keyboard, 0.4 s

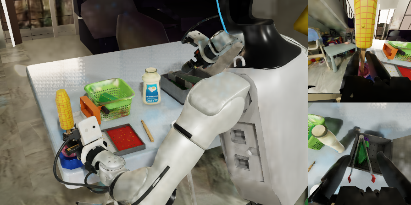R 121 462 1058, -46 73 51, 74 0 67, 69. L -206 486 716, -68 -4 73, 73 0 69, 9. Camera 571, 0 48 87, 100 0 0

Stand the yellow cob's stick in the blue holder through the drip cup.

L> a1 f7 w1 x9
